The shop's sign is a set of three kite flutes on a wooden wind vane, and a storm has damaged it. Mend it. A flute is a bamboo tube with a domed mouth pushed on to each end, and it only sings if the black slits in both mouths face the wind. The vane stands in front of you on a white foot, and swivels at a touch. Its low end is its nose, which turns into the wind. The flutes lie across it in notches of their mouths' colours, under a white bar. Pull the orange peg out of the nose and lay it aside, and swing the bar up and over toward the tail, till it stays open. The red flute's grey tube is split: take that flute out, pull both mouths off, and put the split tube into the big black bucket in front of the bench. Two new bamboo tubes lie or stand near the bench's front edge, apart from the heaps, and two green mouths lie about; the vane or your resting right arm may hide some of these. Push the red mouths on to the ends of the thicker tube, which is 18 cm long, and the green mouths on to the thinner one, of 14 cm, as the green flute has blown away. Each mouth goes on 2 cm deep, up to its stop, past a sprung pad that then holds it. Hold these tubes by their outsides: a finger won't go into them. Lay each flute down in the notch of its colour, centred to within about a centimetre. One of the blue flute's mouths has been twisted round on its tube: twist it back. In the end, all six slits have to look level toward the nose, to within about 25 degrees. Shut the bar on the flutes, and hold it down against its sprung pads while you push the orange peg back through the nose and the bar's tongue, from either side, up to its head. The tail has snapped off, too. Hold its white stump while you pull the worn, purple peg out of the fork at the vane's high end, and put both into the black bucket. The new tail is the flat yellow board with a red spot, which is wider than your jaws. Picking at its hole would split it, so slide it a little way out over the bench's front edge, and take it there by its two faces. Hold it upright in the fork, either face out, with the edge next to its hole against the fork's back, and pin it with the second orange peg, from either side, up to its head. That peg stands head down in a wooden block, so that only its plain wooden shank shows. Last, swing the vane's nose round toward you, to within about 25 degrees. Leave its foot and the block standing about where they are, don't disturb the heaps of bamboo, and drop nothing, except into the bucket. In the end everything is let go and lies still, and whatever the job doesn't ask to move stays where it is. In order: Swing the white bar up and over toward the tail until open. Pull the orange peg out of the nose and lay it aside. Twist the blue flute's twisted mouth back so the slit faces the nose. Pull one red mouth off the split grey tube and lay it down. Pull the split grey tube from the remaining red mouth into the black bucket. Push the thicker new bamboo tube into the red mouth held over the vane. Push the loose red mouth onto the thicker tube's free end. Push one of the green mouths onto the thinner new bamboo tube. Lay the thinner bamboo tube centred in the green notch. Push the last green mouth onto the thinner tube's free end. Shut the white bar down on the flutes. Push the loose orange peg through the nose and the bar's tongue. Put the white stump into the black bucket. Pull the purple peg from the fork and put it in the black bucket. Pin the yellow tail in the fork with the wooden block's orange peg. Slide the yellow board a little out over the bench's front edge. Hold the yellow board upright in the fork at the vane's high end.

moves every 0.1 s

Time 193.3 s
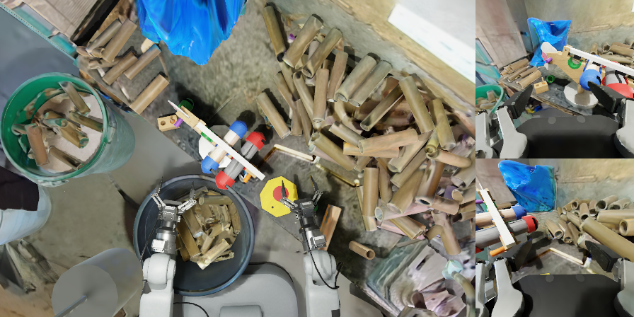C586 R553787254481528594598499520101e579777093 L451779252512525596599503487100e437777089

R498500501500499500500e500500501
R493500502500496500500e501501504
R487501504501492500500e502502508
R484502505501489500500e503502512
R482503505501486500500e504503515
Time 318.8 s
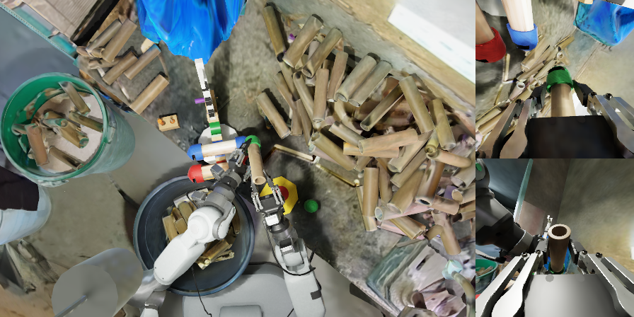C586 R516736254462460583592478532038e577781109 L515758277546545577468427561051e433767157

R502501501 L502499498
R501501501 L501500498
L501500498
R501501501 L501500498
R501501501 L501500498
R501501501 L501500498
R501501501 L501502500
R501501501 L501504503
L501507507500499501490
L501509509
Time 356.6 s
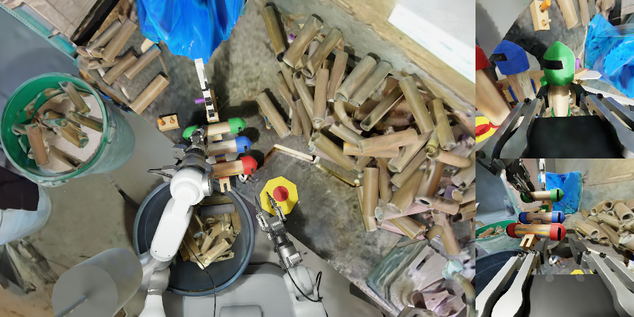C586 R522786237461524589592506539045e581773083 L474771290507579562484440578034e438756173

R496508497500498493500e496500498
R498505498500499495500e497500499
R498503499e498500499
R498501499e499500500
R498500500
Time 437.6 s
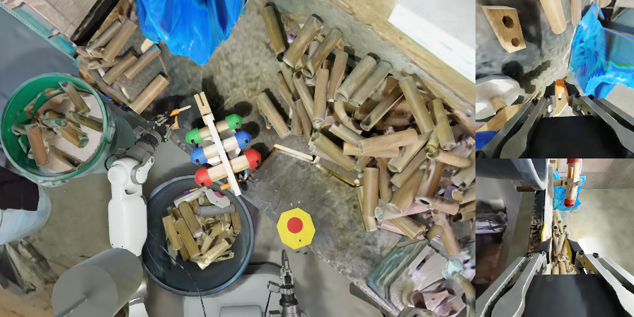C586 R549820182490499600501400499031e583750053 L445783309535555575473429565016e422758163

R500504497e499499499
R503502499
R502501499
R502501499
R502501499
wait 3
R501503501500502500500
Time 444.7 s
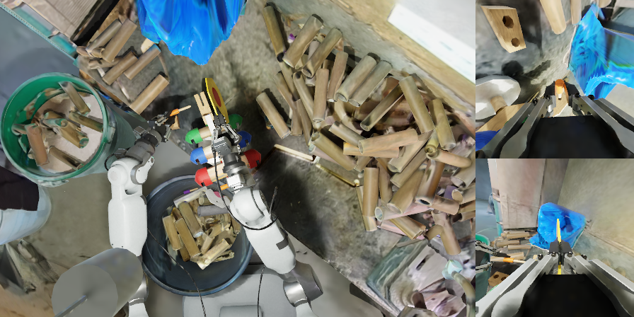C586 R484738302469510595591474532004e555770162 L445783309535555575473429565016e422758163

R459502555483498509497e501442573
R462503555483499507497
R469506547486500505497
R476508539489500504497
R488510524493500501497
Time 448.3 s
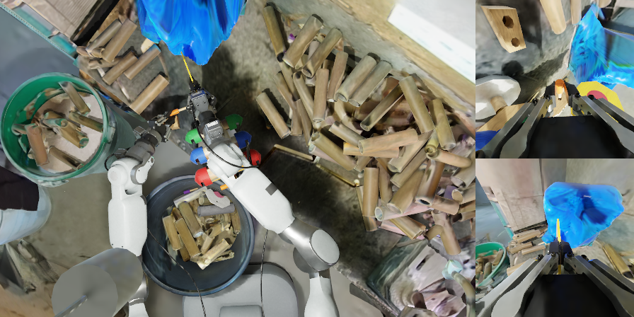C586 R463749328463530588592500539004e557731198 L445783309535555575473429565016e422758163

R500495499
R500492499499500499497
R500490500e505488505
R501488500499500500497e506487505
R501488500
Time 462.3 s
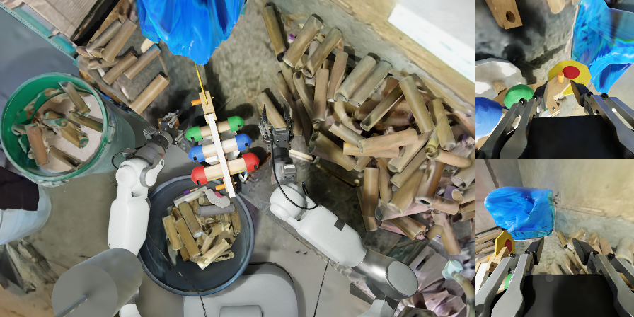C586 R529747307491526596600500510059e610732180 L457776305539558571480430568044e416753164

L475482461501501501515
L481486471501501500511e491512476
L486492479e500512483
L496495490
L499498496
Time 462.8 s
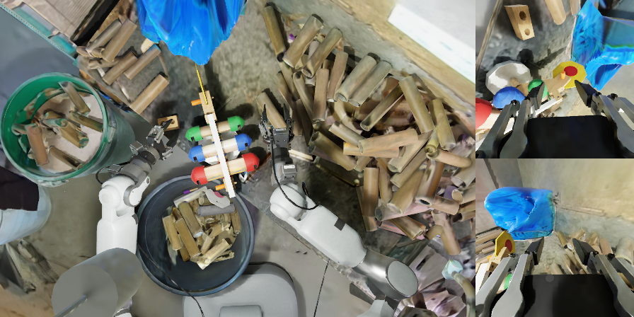C586 R529747307491526596600500510059e610732180 L449770292539558571480429568059e411757154

hold
hold
hold
hold
hold
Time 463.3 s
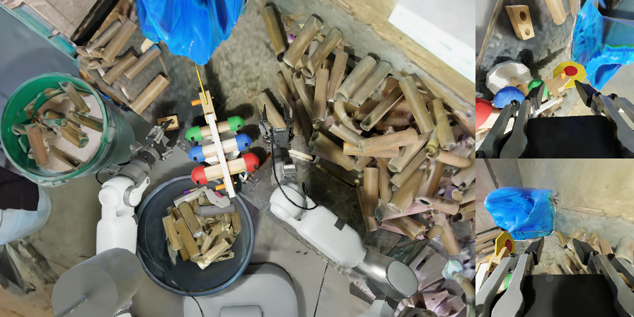C586 R529747307491526596600500510059e610732180 L449770292539558571480429568059e411757154

hold
hold
hold
hold
hold
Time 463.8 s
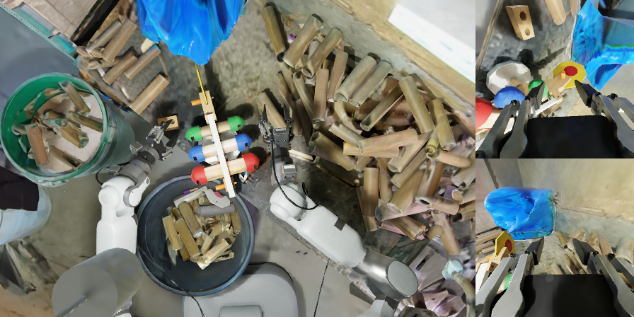C586 R529747307491526596600500510059e610732180 L449770292539558571480429568059e411757154

hold
hold
hold
hold
hold
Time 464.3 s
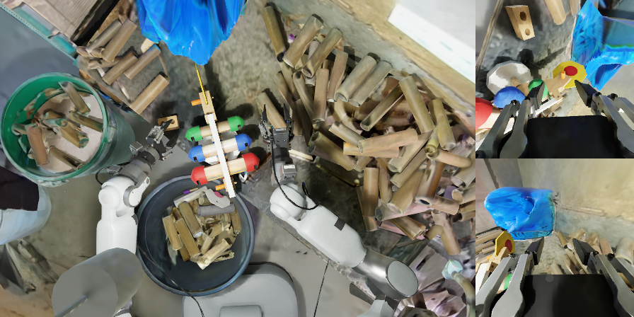C586 R529747307491526596600500510060e610732180 L449770292539558571480429568059e411757154

done
